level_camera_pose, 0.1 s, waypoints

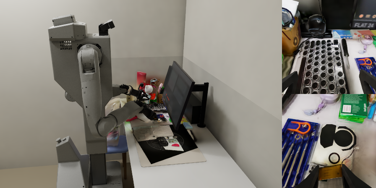R 118 862 1797, 68 66 31, 41 2 -91, 32. L 54 762 2006, 92 38 10, 12 -2 -99, 89. Camera 893, 0 34 94, 100 0 0
R529716699568566531541502409032 L514690751592538510512498401089

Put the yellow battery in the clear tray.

R528714699572565525531501405007
